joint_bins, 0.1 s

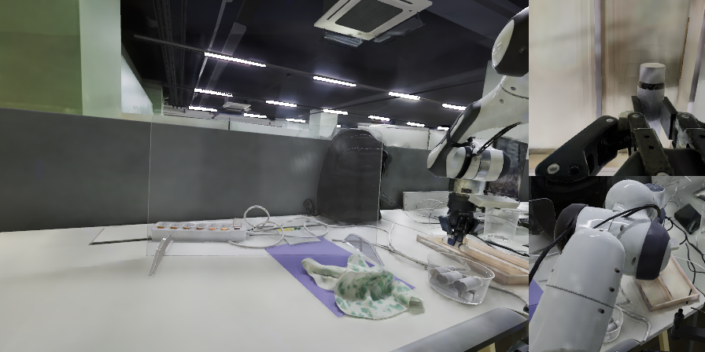R joints -57 58 7 -74 -5 131 -35, 452 -583 45, 1 2 -100, 28 96 2, 22. Camera 51 318 308, 91 -39 -11, -39 -92 6

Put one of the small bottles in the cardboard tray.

128 129 128 128 128 128 128 0
